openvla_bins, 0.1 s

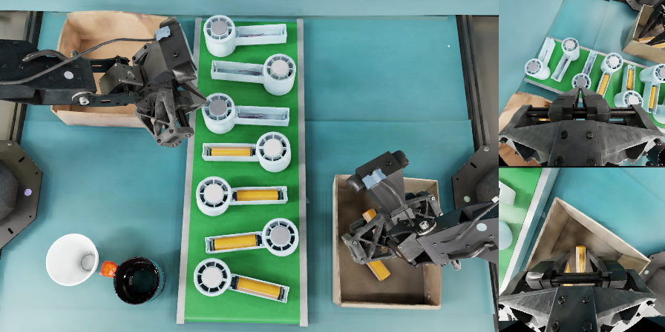R 214 97 757, -12 0 99, 88 -47 10, 37. L -82 -106 709, 62 1 78, 32 91 -27, 0. Camera 781, -1 -27 -96

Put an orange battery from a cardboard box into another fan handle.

128 128 128 128 128 128 148 128 128 128 128 128 128 0
